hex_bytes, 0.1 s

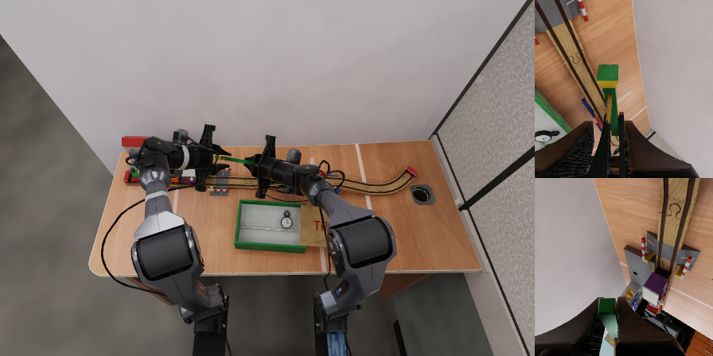R -47 766 498, -64 53 55, -17 60 -78, 10. L -112 725 480, 59 70 40, 17 -59 79, 24. Camera 921, 0 86 50, 100 0 0

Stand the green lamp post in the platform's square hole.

800800800800800800FFF81180189381B79A7F6C1B
